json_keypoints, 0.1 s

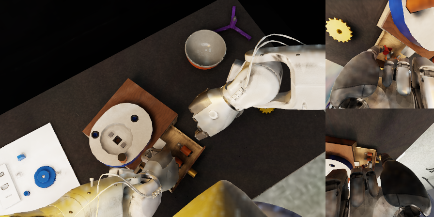R 338 -175 166, 10 -12 -99, -22 -97 10, 27, tips -43 -76 195, -40 -113 198, -22 -78 99, -2 -81 93, 16 -87 81. L 322 -13 54, 37 7 -93, 17 -98 0, 15, tips -40 83 187, -40 112 194, -20 79 100, 0 81 94, 18 85 83. Camera 222 31 955, 26 -15 -95, -50 -86 0
{"right": {"points": [325.9, -160.7, 284.6, 343.5, -152.2, 163.8, 333.1, -198.2, 168.4], "thumb": [-43.3, -75.6, 194.7], "index": [-40.1, -112.7, 198.0], "middle": [-21.8, -77.8, 99.3], "ring": [-1.6, -80.8, 93.0], "little": [16.3, -87.2, 81.1]}, "left": {"points": [277.6, -20.6, 165.0, 325.4, -29.9, 54.0, 319.3, 4.4, 54.0], "thumb": [-40.3, 83.4, 187.4], "index": [-39.7, 111.7, 193.7], "middle": [-19.6, 78.6, 100.1], "ring": [-0.1, 80.8, 93.8], "little": [18.2, 85.1, 82.8]}}

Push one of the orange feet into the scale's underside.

{"right": {"points": [324.1, -162.4, 282.0, 344.9, -157.3, 161.6, 336.1, -202.6, 167.2], "thumb": [-43.5, -75.5, 194.8], "index": [-40.5, -113.5, 198.3]}, "left": {"points": [276.7, -20.4, 157.8, 323.1, -22.6, 46.8, 319.6, -3.0, 46.7], "thumb": [-40.5, 82.8, 187.7], "index": [-39.6, 111.5, 193.6]}}
